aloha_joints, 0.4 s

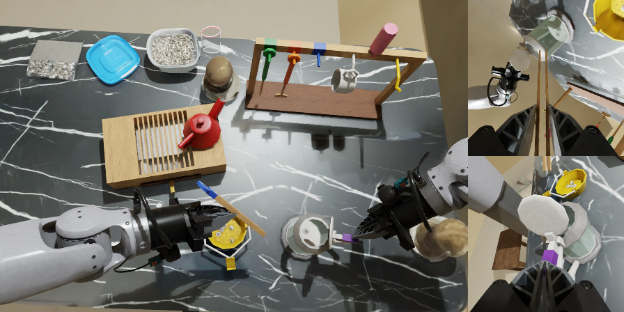R joints 35 -27 -82 -92 66 -5 72, 232 -274 147, -39 63 -67, 85 -3 -52, 0. L joints 26 -16 20 -132 84 2 9, 264 -13 205, 26 -91 -31, 59 41 -70, 14. Camera 164 3 854, 30 -3 -95, 3 -100 4
[0.451, -0.287, 0.351, -2.297, 1.458, 0.037, 0.165, 0.17, 0.609, -0.479, -1.434, -1.606, 1.145, -0.095, 1.259, 0.00]

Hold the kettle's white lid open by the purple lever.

[0.351, -0.449, 0.307, -2.337, 1.591, -0.100, 0.016, 0.14, 0.609, -0.479, -1.434, -1.606, 1.145, -0.095, 1.259, 0.00]
